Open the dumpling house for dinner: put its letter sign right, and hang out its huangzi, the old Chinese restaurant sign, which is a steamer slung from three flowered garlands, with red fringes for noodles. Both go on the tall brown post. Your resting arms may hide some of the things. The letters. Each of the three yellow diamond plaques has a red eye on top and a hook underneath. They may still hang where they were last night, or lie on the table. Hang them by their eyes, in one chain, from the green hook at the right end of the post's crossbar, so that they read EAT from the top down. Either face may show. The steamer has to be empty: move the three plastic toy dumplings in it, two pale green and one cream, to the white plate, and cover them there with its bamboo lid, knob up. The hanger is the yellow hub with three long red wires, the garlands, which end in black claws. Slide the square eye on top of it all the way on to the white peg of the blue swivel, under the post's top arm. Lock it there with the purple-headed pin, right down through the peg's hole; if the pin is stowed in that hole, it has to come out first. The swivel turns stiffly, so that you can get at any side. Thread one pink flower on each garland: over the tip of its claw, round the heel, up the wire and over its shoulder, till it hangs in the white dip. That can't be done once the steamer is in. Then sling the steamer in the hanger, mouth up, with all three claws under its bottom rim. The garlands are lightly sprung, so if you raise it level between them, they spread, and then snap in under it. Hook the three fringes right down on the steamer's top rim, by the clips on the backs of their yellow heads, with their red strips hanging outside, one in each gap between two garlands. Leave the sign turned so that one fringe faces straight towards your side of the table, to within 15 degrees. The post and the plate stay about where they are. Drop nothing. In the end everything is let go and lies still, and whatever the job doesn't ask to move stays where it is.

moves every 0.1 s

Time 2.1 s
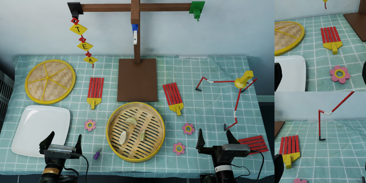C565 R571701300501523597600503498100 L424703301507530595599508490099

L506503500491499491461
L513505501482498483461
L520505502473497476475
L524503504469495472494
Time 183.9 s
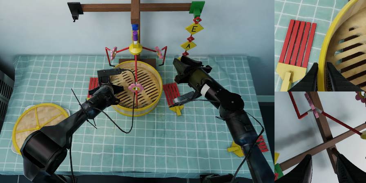C565 R530649348450522584415466459029 L459711355483580557598508518008

L510458510508501492493
L509460509508501491493
L509461509507500491493
L508459509507500492493
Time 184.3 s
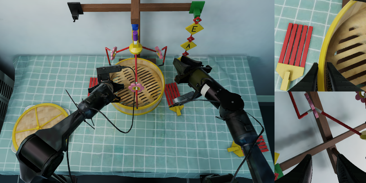C565 R530649348450522584415466459029 L460706355487581558599505516008

L506457509507499492493
L505452509508499492493
L505448509508499493493
L507444510509499492493
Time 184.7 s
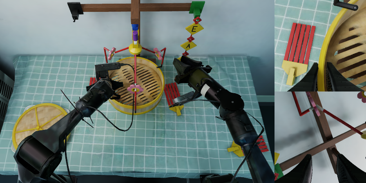C565 R530649348450522584415466459029 L459701354485582555598507516008

L508439512510499491493
L509436512512499490493
L509435512512499490493
L508437512512499491493
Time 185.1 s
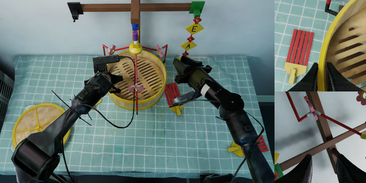C565 R530649348450522584415466459029 L461689355488581557599503517008

L506443511511500492493
L504455509510499493493
L504465508509499493493
L504471508509499494493
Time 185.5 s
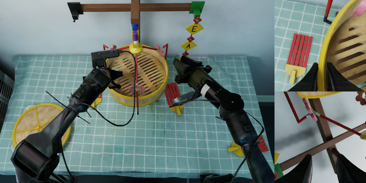C565 R530649348450522584415466459029 L461683356489581558599502517008

L504473508509499494493
L504473508509499494493
L504473508509499494493
L504476507508499494493
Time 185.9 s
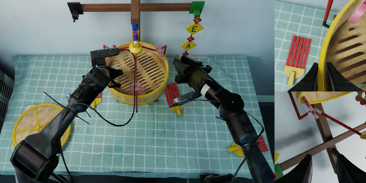C565 R530649348450522584415466459029 L462680356490579560599499517008

L503483506506500495493
L501492504503500498493
L500499502
hold
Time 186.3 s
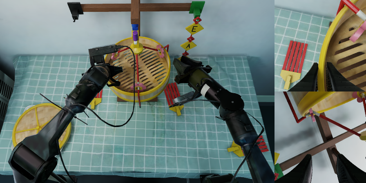C565 R530649348450522584415466459029 L462677357493577563598496517008

hold
hold
hold
hold
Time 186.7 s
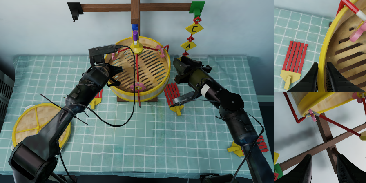C565 R530649348450522584415466459029 L462677358493577563598496517008

hold
hold
hold
hold
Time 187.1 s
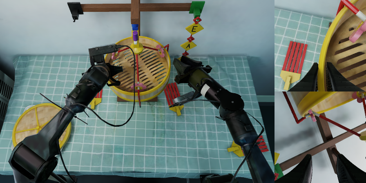C565 R530649348450522584415466459029 L463677358493577563598495517008

hold
hold
hold
hold
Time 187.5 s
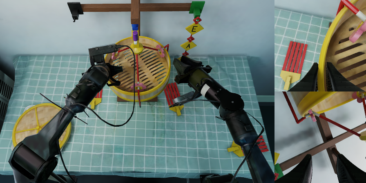C565 R530649348450522584415466459029 L462677358493577563598495517008

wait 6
L500505501
L500509503501500501493
L500513504
L500517504500500502493
L500518503499501503493
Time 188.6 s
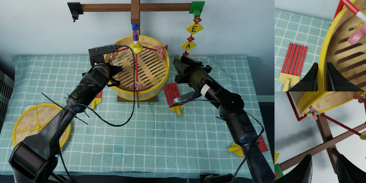C565 R530649348450522584415466459029 L462678359492576565598495518008

L500519502499501504493
L501518502499501504493
L501518501498501504493
L502518500498502504493
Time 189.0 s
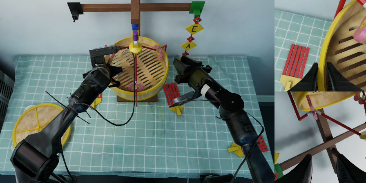C565 R530649348450522584415466459029 L461681360490575565598497519008

L502518499498502503493
L502517499498502503493
L502514499498502503493
L502511498498502502493
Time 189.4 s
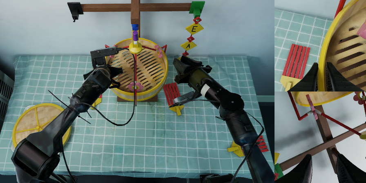C565 R530649348450522584415466459029 L461683361489575565598498519008

L502510497498502502493
L502509497498502502493
L502509497498501502493
L501507498498501502493
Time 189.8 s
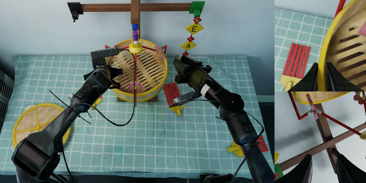C565 R530649348450522584415466459029 L461684360489576564598499518008

L501505499
L501503499
L500502499
hold
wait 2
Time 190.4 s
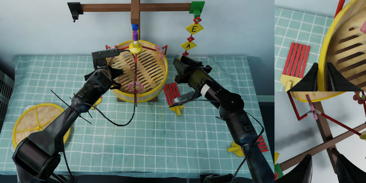C565 R530649348450522584415466459029 L462685360489576564598500518008

R501506500493503512540 L500501499499500501527
R503512500487507524540 L500501499499500500527
R504520499480510535540 L499501499499500501520
R505526499476512540529 L498503498
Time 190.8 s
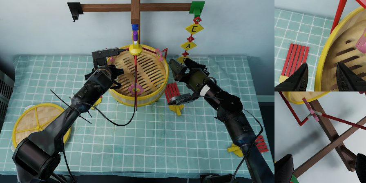C565 R531652348451522585424442471081 L462684361489575565598499518034

R505528497475513542516 L498503498
R505528497474513543505 L498503498
R505528496474514543500 L498497492
R505527495475514542500 L497491486498500502500
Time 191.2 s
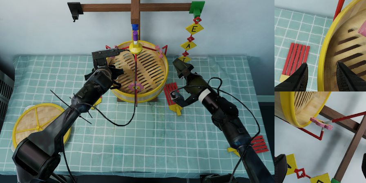C565 R534661348456524586456410503091 L462684360489576564598499518034

R504528495475515542500 L499485482
R505529495475516541500 L500481481
R505532494474517541500 L502480483
R506535494473518540500 L503479485500500499500
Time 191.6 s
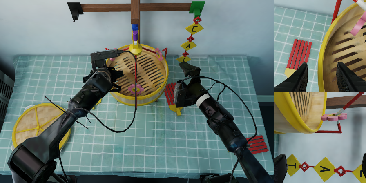C565 R537670348461529587502405533091 L462678354488576564598500518034

R508542493470521536500 L502486491
R510549492467523532500 L501493495
R511558489464525525500 L501499497
R512563486462527520500 L501500498
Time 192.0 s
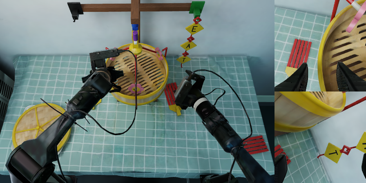C565 R541686345472549583543429556091 L462675353488576564598499518034

R509564485463528518500
R507560486466530518500
R504551490471531520500
R502546492473532522500
